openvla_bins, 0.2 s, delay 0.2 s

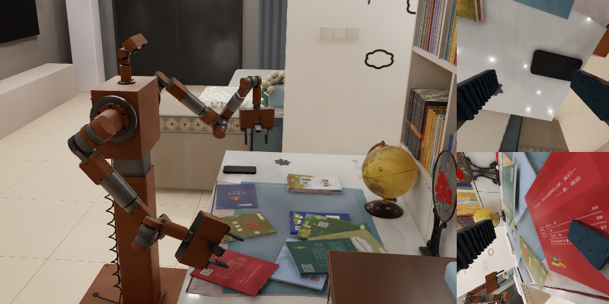R 9 305 1471, 76 39 52, -49 87 8, 88. L 131 -51 2251, 1 94 34, -99 5 -13, 88. Base. Head 0 52. Camera 877, 0 -94 -34

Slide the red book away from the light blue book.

130 132 129 128 128 128 255 128 128 128 128 128 128 254 128 128 128 128 128
